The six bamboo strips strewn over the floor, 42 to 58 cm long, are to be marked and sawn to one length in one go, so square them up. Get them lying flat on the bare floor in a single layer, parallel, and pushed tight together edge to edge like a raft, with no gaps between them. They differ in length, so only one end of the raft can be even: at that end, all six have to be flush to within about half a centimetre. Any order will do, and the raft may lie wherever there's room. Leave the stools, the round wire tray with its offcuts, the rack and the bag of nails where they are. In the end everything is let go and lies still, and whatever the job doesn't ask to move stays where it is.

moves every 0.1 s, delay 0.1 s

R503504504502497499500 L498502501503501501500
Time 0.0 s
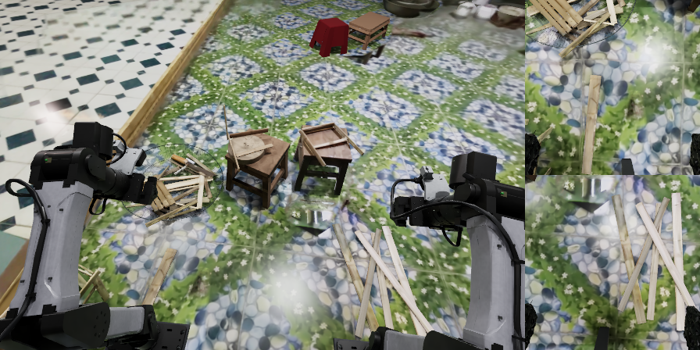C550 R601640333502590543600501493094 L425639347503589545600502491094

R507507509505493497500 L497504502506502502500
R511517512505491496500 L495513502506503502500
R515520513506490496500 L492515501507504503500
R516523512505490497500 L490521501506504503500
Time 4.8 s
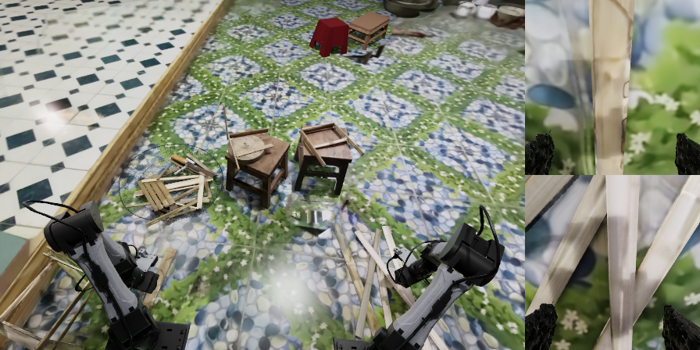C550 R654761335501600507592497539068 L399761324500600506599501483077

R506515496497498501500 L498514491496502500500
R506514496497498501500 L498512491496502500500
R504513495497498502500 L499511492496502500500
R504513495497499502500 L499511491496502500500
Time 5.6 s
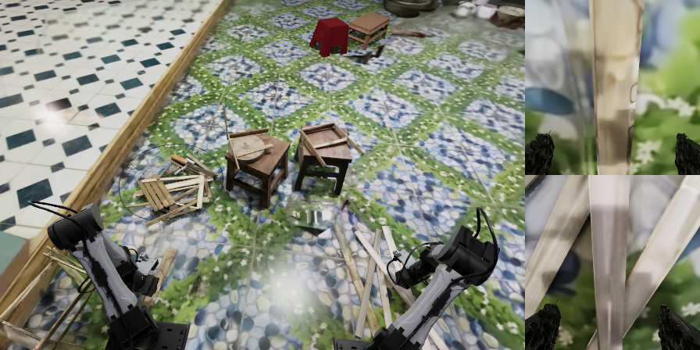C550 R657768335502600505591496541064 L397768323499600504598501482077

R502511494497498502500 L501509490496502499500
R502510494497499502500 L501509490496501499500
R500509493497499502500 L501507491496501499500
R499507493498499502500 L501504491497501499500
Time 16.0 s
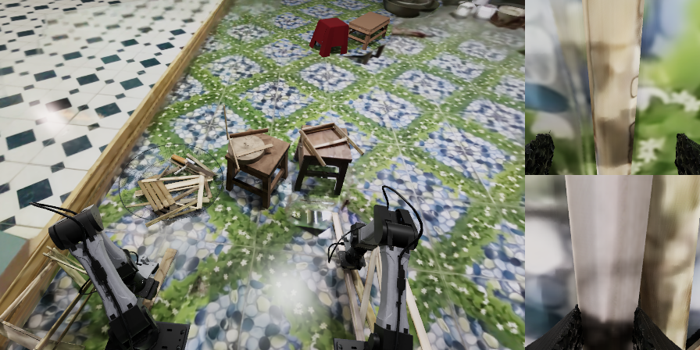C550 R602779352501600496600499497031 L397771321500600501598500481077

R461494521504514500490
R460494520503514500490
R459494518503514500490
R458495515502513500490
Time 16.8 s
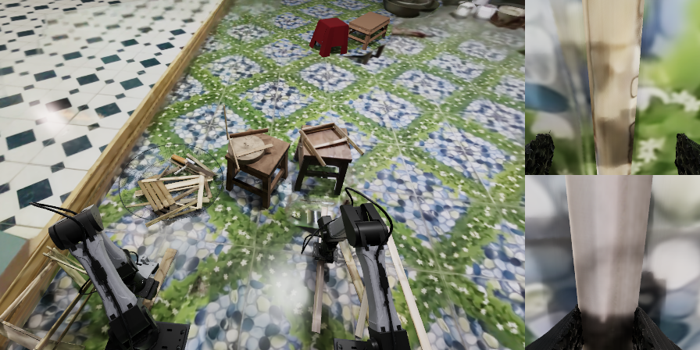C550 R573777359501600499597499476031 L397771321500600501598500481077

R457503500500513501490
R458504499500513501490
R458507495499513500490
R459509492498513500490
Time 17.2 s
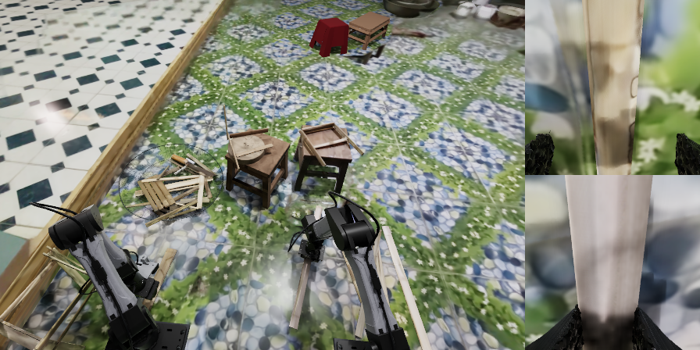C550 R558776360501600501595500467031 L397771321500600501598500481077

R459512489498513500490
R461513485498513500490
R464514483497512500490
R466513484498510500490
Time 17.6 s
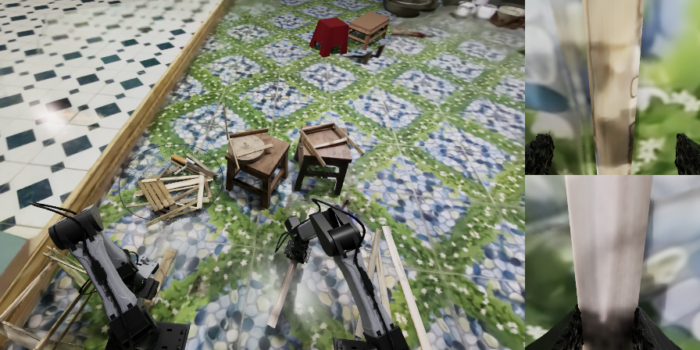C550 R546776358501600501592500460031 L397771321500600501598500481077

R469513487498507500490
R471512487499504500490
R475512488
R478512488
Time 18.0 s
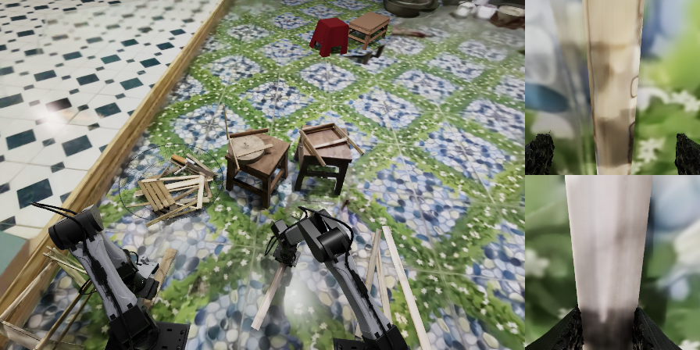C550 R534777355500600502590501456031 L397771321500600501598500481077

R482513490
R485513491
R489513491
R491514492498503500490
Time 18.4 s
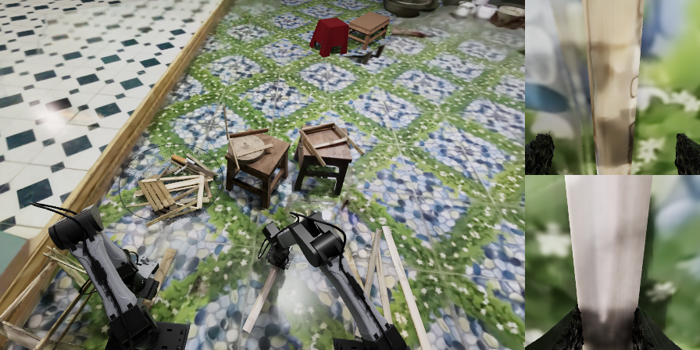C550 R527778353500600502589501455031 L397771321500600501598500481077

R494516493498502500490
R495517494
R497518495
R497518495
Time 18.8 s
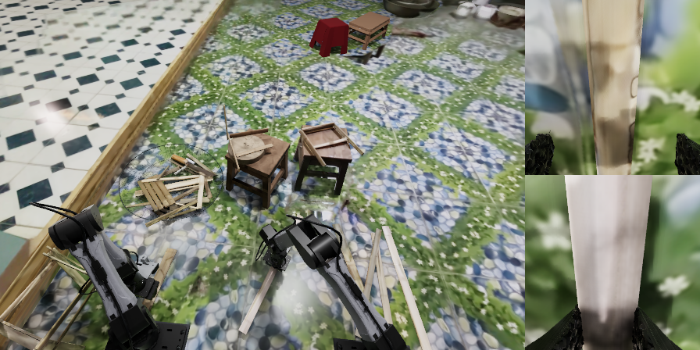C550 R525779352500600502589501454031 L397771321500600501598500481077

R497518496
R498519497
R498519498
R498519498
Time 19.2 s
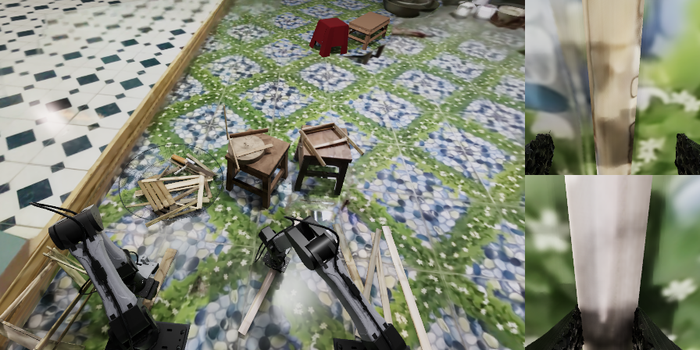C550 R525783351500600501589500453031 L397771321500600501598500481077

R498516498
R498513498
R498510499
R497510499
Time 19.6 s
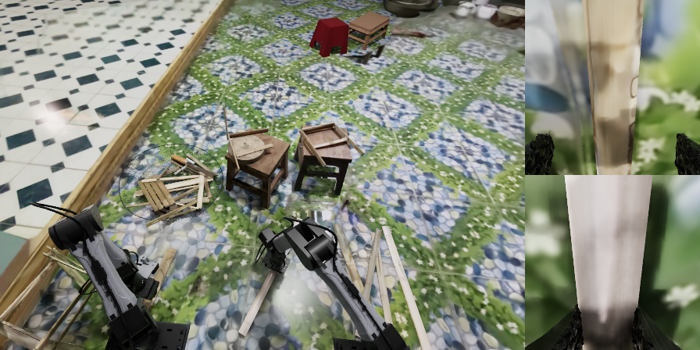C550 R525784351501600501588500453031 L397771321500600501598500481077

R497510499
R497510499
R498509499
R498506500
R498502502
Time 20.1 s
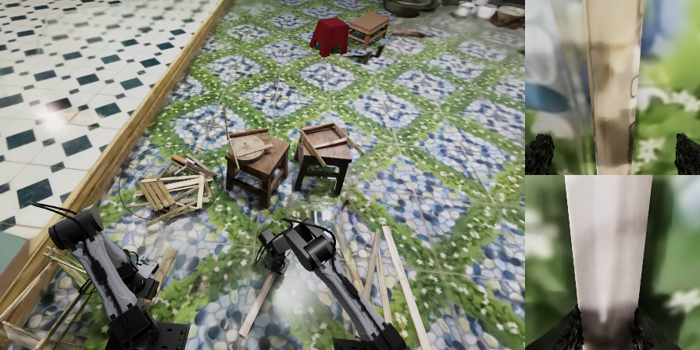C550 R526787350501600499589498454031 L397771321500600501598500481077

R497499503
R497499503
R499499501
hold
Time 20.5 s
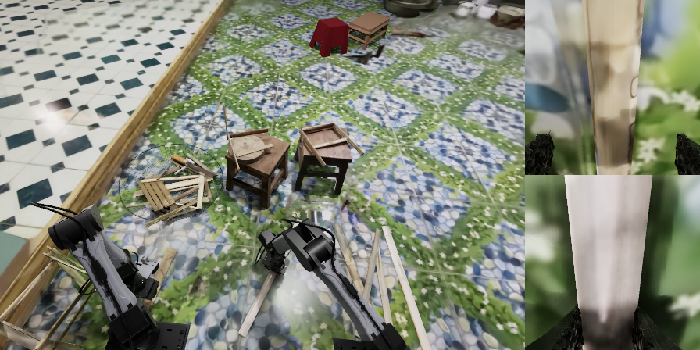C550 R525787351500600500589500454031 L397771321500600501598500481077

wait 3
L499506501
L498513502501500501500
L499518501501499500495
L499520500500499500495
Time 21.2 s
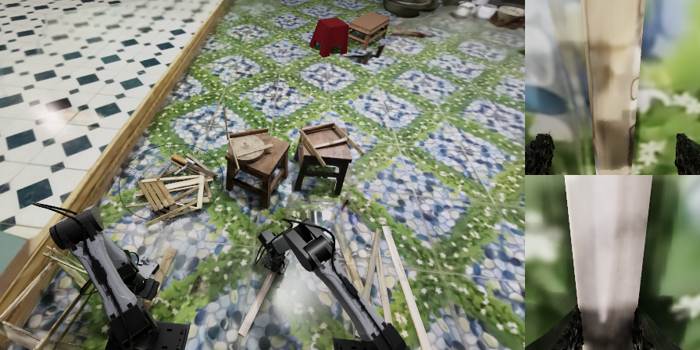C550 R525787351500600501589500454031 L397774320500600500598500481074

L498518501
L497516501
L498514501
L498512500
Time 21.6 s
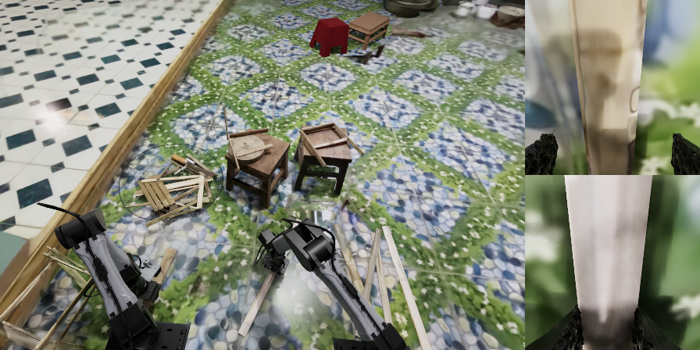C550 R525787351500600501589500454031 L398779320500600500598500481072

L498511501
L497510502
L497510501
L498510501
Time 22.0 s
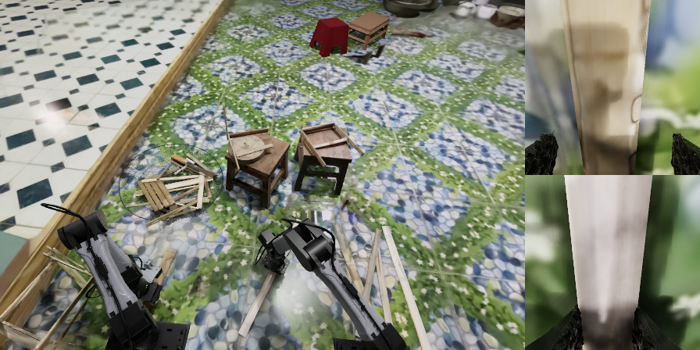C550 R525787350500600500589500454031 L398782320500600500598500481072

L498510500
L499510500
L499510500
L498510500
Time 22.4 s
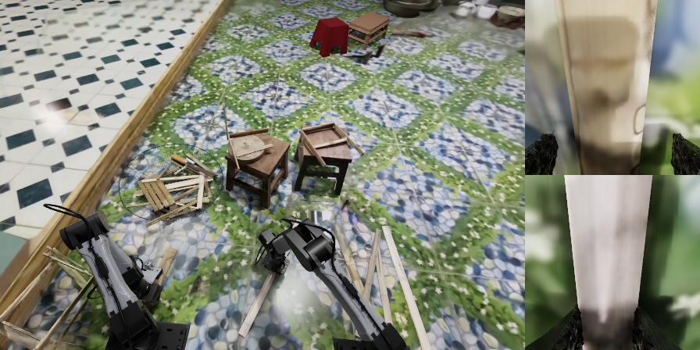C550 R525787350500600500589500454031 L398785320500600500598500481072

L498507500
L499504500
L498502500
L498502500
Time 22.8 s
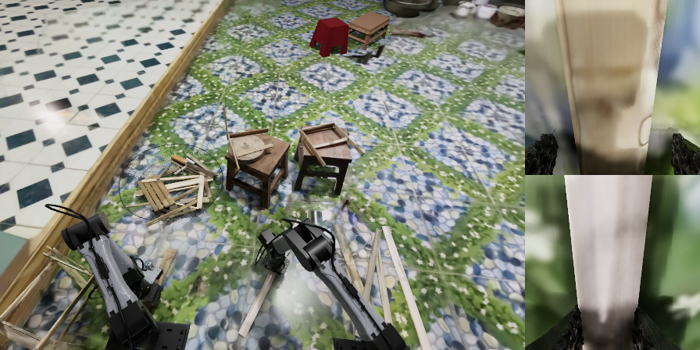C550 R525787350500600500589500454031 L397786321499600501598501481072

L499502500
L499502500
L499502499
L500502499
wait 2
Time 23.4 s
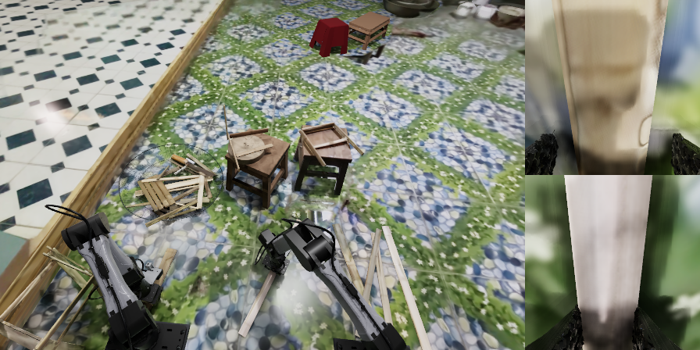C550 R525787350500600500589500454031 L397786320500600500598500481072

hold
hold
hold
hold
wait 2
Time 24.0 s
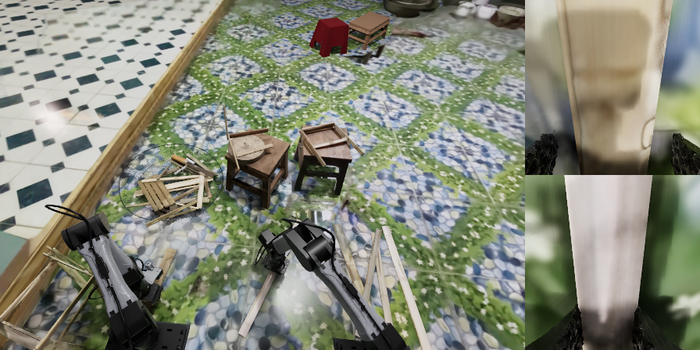C550 R525787350500600500589500454031 L397786321499600501598501481072

hold
hold
R499500501500501500514 L500500499500500500460
R499499501500501500508 L500500500500500500460
L500500500500500500478
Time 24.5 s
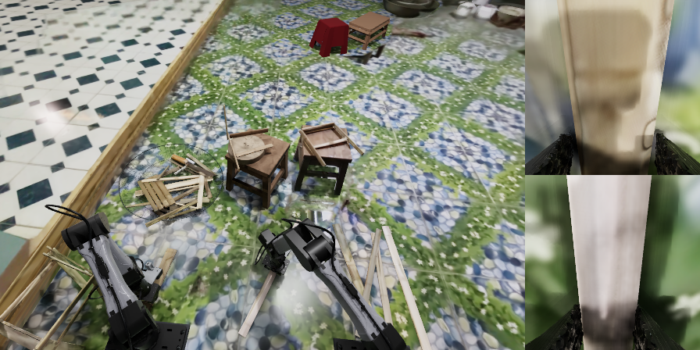C550 R525787350500600500588500453037 L397787321499600501598501481048

L499499500500500500488
R499496502 L499499500500500500488
R498494503 L499499500500500500488
R497487504501500500500 L499497501
R496481506 L498495502
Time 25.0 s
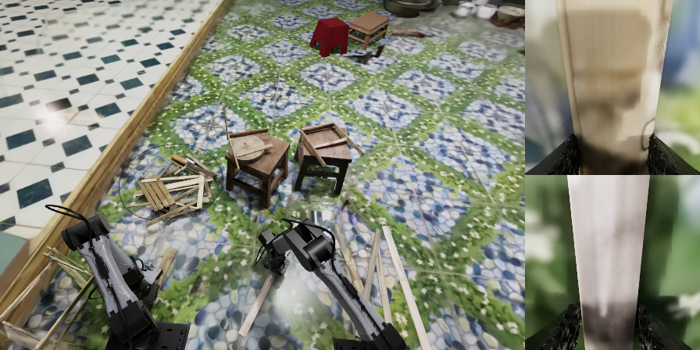C550 R525786351500600501588500453039 L397787321499600501598501481043

R496475506501500501500 L495486505501500501490
R497474504 L493477509
R501482498 L494476507
R504491494 L496477504
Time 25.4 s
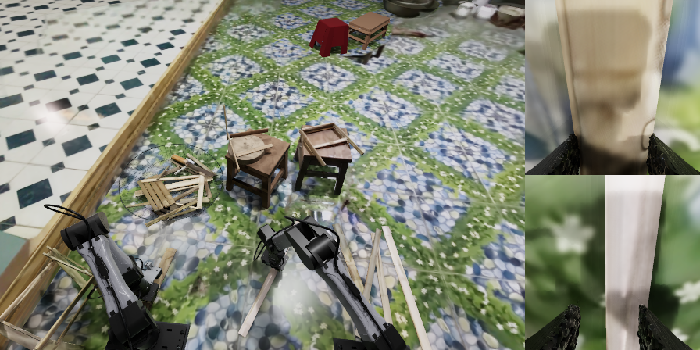C550 R523780354498600504588503453039 L396785322499600502598501481043

R507498491497500497500 L501483498
R508500490497500497500 L506485492498500498490
R507499492497500498500 L505485493
R506498492497500498500 L501486498
